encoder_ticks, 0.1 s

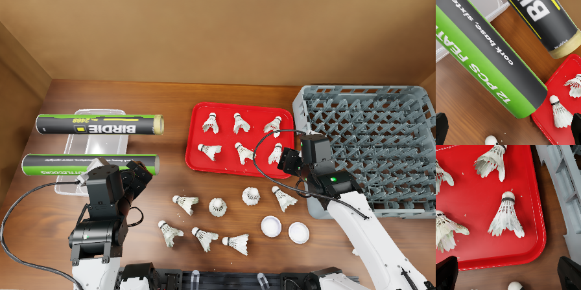R joints 13 80 60 -34 8 25, 359 -184 175, 58 0 -81, -20 -97 -15, 75. L joints 8 51 52 -47 -4 -44, 265 292 235, 68 15 -72, 62 -65 45, 93. Camera 75 54 891, 41 0 -91, 3 -100 1
2199,2956,2726,1659,2140,2330,75,2138,2634,2637,1517,1999,1553,93

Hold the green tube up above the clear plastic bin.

2226,3083,2839,1606,2185,2366,74,2155,2712,2730,1468,1976,1489,93
